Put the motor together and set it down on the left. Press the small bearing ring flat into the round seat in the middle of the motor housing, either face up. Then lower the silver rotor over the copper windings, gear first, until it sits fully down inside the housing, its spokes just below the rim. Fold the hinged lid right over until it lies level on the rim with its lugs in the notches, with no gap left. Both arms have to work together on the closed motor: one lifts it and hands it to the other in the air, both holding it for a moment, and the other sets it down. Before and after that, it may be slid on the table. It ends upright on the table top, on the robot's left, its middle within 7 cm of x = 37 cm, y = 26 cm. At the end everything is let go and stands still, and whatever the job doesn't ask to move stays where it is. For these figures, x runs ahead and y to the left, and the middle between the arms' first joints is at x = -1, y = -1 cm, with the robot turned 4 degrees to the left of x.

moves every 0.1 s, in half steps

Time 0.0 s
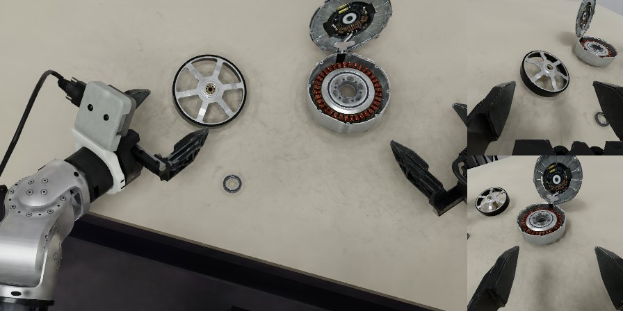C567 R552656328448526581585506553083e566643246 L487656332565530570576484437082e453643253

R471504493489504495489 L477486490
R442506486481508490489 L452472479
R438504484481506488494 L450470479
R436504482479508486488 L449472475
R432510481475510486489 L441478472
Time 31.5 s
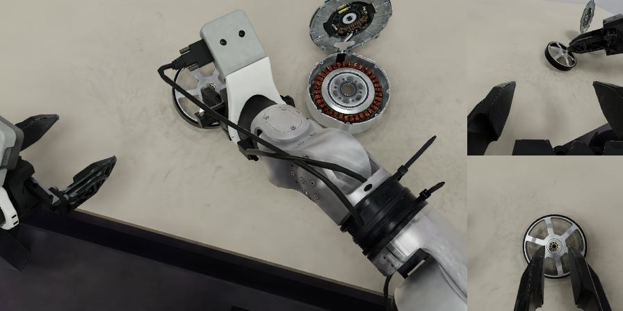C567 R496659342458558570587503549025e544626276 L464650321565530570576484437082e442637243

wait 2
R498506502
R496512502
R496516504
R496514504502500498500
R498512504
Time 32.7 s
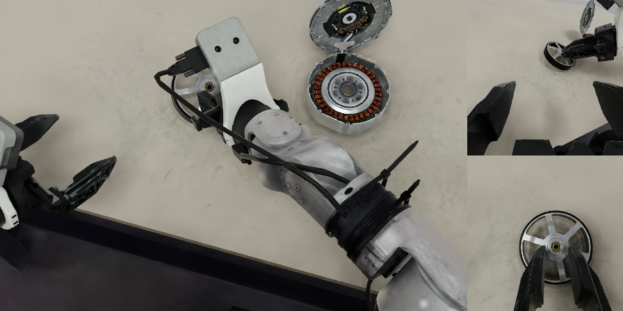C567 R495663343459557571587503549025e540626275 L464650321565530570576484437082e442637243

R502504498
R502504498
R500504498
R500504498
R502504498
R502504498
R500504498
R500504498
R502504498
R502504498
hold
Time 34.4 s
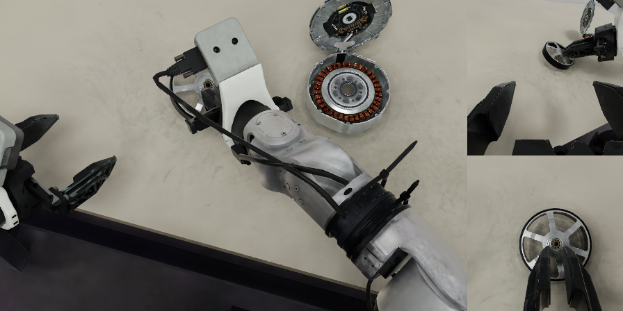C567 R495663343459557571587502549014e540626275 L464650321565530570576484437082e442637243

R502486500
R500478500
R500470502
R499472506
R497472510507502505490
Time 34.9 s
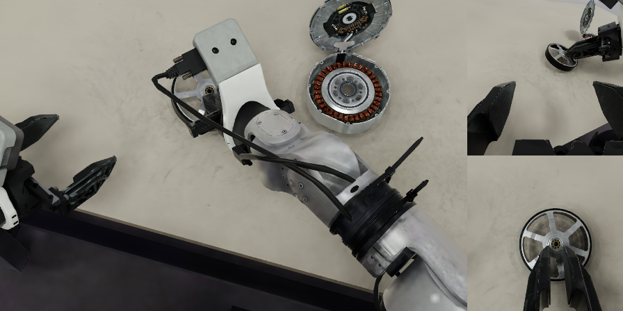C567 R496663341460561568587502550014e542626276 L464650321565530570576484437082e442637243

R495474513509502505490
R495474513509502505490
R497476512507502505490
R495476513507502505490
R497480510507500505490
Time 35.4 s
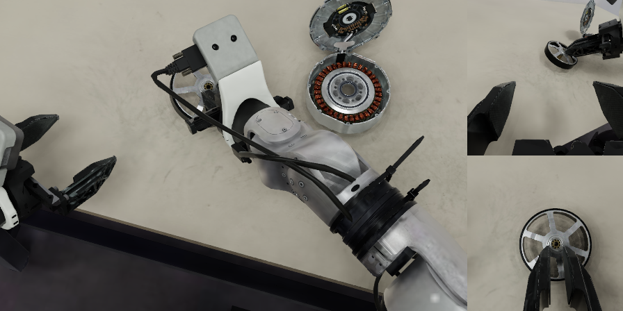C567 R495661342459559570587502549014e542625276 L464650321565530570576484437082e442637243

R497484508
R498492504
R498496502
hold
hold
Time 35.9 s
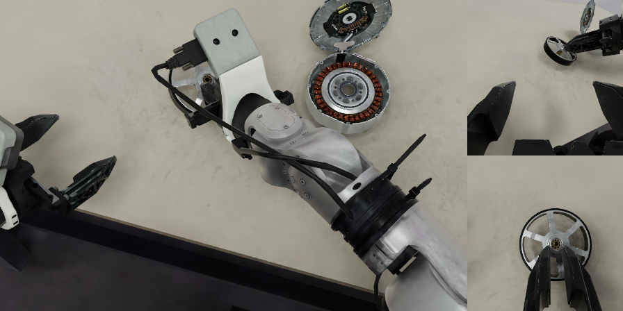C567 R495660343459557571587502549014e542625276 L464650321565530570576484437082e442637243

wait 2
R500512498
R500518498
R502520500
R500520498
R502520498
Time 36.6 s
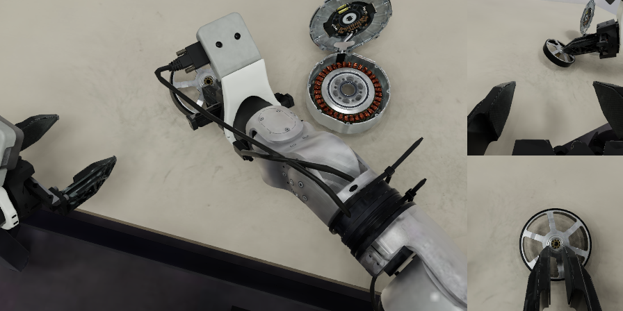C567 R495662343458556571587503549014e541626276 L464650321565530570576484437082e442637243

R502516498498500498514
R502512498498500498511
R502508496498500496508
R502508496
R502506496
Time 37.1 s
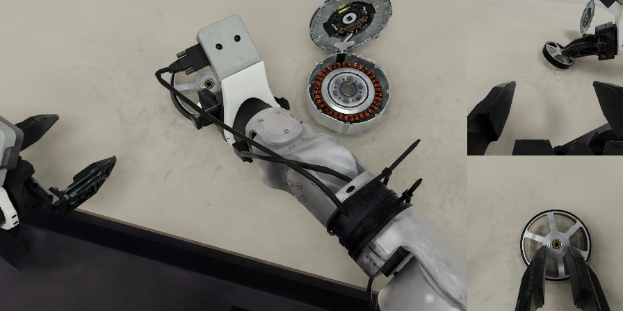C567 R495663343458557571587503549023e541626276 L464650321565530570576484437082e442637243

R502506496
R498504500494498505500
R497500506491498511500
R499500510491500511500
R501502508495502507500
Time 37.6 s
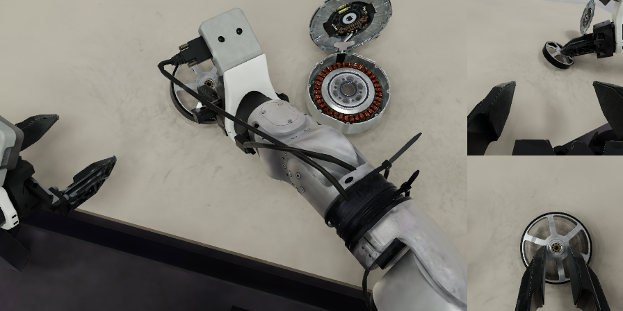C567 R495663344456558569587507550023e539624276 L464650321565530570576484437082e442637243

R500508504
R500506502
R502504502
R502504500
R502504500
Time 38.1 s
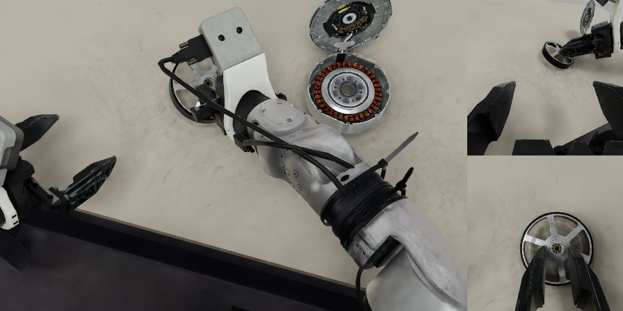C567 R494663345455558568587509549023e538624276 L464650321565530570576484437082e442637243

R502504500
R504504500
R502504498
hold
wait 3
R502500498
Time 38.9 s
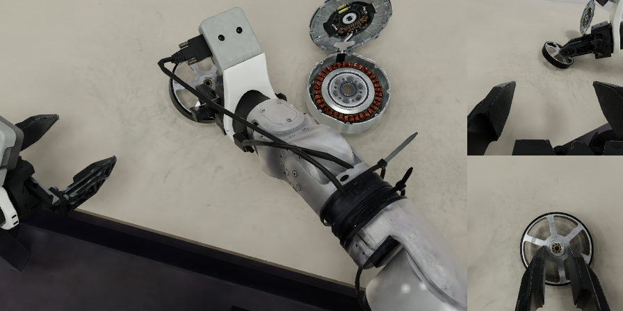C567 R494663345455558569587509549023e538624276 L464650321565530570576484437082e442637243

R502496498
R502496500
R502496504
R501498506
R501502506
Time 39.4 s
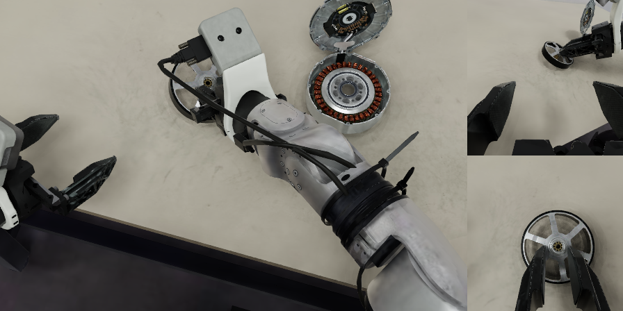C567 R494663344455558568586509550023e538624277 L464650321565530570576484437082e442637243

R503502508
R505500506
R504500504
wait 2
R502498500
R504496500
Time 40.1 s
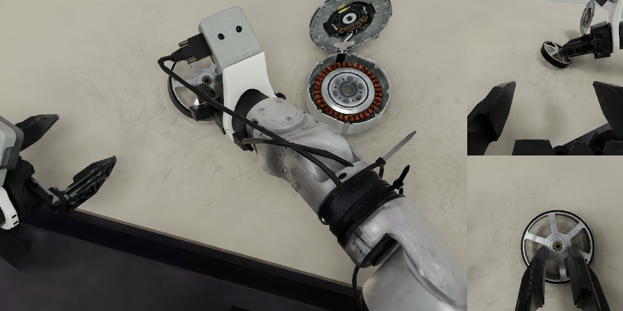C567 R494663345455558568587509549023e537623277 L464650321565530570576484437082e442637243

R500494504
R501494512
R503496514
R503498510
R500498504
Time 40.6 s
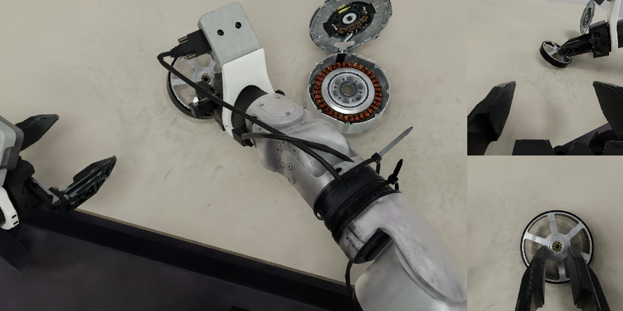C567 R494663346455558567587510549023e535622277 L464650321565530570576484437082e442637243

R502498504
R502498502
hold
R502498502
R502498504
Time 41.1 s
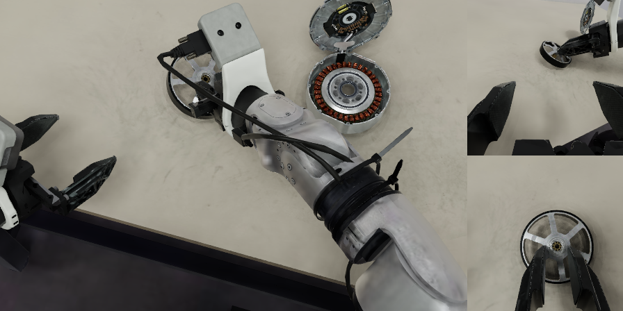C567 R494663346455558568587510549023e536622277 L464650321565530570576484437082e442637243

hold
hold
hold
hold
R500494500
R502488498
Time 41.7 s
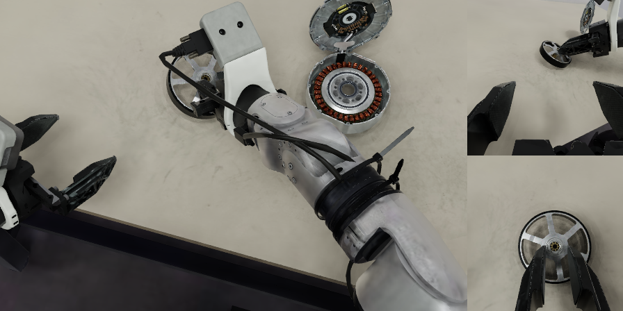C567 R494663346455558568587509549023e536622277 L464650321565530570576484437082e442637243

R502486496
R501488494
R496492498
R492494505
R495504507
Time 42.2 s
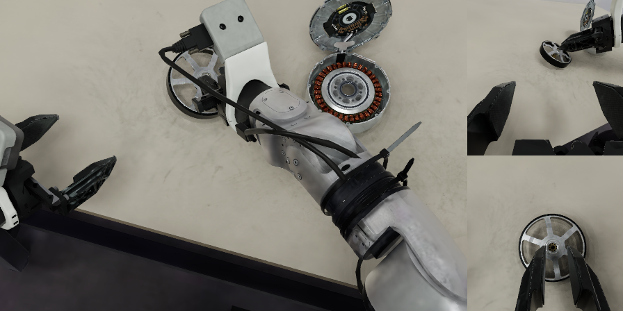C567 R495661346456558568587508549023e537621277 L464650321565530570576484437082e442637243

R492510505
R498508504
R500506504
R498504502
R498504502
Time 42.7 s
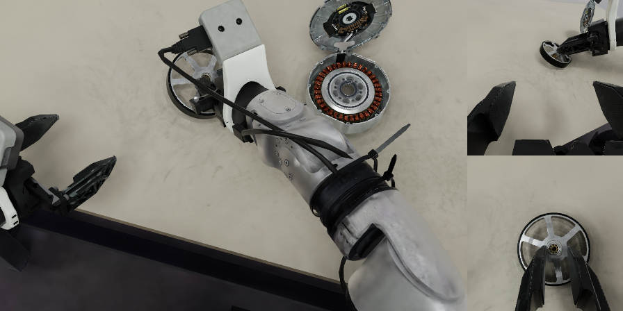C567 R494663347455558568587510549023e534620277 L464650321565530570576484437082e442637243

R496502500
hold
hold
hold
hold
R498502500500500500477
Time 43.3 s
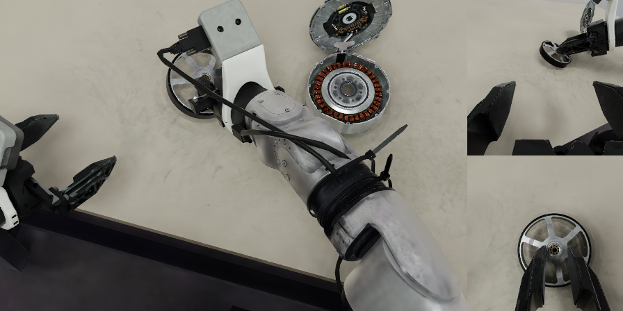C567 R494663347455557568587510549019e533620277 L464650321565530570576484437082e442637243

R498502500498500500477
R504506500498500498487
R502506496498500500487
R500504496498500500487
R500496496
